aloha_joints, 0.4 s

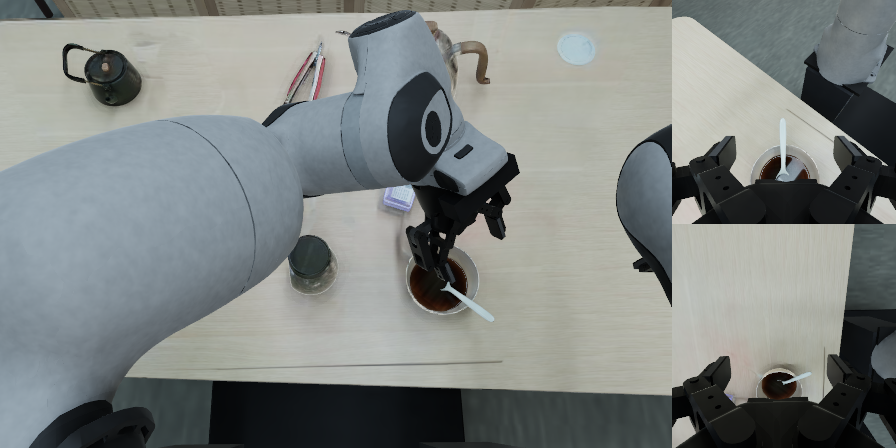R joints -8 -37 -11 -151 -8 114 33, 328 -367 298, -1 -1 -100, -100 1 1, 85. L joints -24 10 -17 -121 -41 116 78, 321 -193 218, -49 -41 -77, -64 77 0, 85. Camera 120 -10 894, 34 0 -94, -1 -100 0
[-0.415, 0.177, -0.292, -2.113, -0.718, 2.024, 1.367, 1.00, -0.131, -0.641, -0.186, -2.634, -0.137, 1.988, 0.570, 1.00]

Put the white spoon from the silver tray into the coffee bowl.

done
